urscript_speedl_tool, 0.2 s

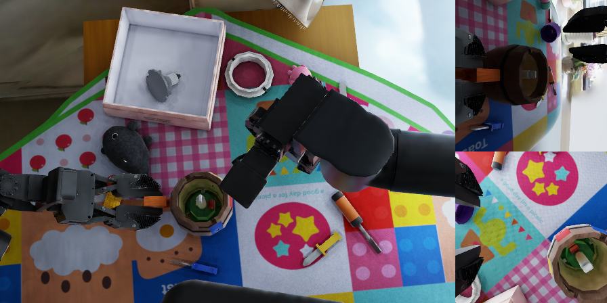R 87 995 243, 2 100 6, -79 -2 61, 52. L -123 1049 159, 88 47 0, 1 -1 -100, 16. Camera 1115, 0 97 23, 100 0 0

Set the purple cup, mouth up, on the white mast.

speedl(in_tool([-0.080, -0.026, 0.043, 0.01, 0.06, 0.38]), a=5) # right
rq_move(57) # right
speedl(in_tool([0.000, 0.000, 0.000, 0.00, 0.00, 0.00]), a=5) # left
rq_move(255) # left
